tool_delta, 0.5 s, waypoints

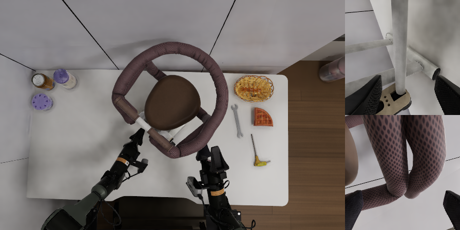R 111 807 -36, -18 -24 95, 24 -95 -19, 100. L -140 1072 0, 38 52 76, -35 85 -40, 63. Camera 1171, 0 100 8, 100 0 0

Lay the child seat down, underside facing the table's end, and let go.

R506505557497501502500 L508489553501500499499
